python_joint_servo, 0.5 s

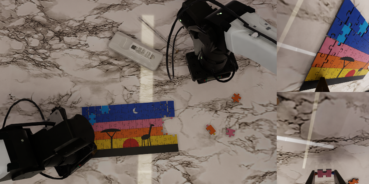R joints 37 123 92 -62 1 21, 319 -176 29, -4 -5 -100, 25 -97 4, 28. L joints -66 93 41 -10 1 -100, 144 87 17, 20 -44 -88, 52 -71 47, 0. Camera -2 -4 859, 32 -1 -95, 2 -100 2
right.servo_j([0.637, 2.153, 1.608, -1.088, 0.016, 0.375])
right.gripper.move(0.028)
left.servo_j([-1.147, 1.618, 0.708, -0.170, 0.013, -1.753])
left.gripper.move(0.000)

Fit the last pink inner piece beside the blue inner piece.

right.servo_j([0.757, 2.079, 1.625, -1.129, 0.021, -0.175])
right.gripper.move(0.026)
left.servo_j([-1.145, 1.625, 0.708, -0.200, 0.015, -1.752])
